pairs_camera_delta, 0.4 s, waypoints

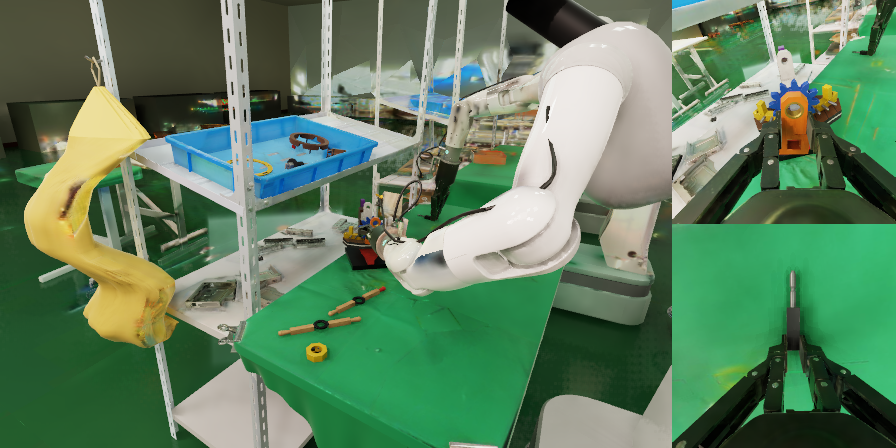R 391 -26 1586, -14 88 46, 66 -27 70, 13. L 103 14 1073, -6 -14 99, 98 16 9, 26. Camera 551, 0 -94 -35

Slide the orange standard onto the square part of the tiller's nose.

R: position x=+0 y=+0 z=+0 grip=-13 | L: position x=+6 y=-8 z=+8 rotation rx=+7.5 ry=-0.6 rz=-9.8 grip=-13
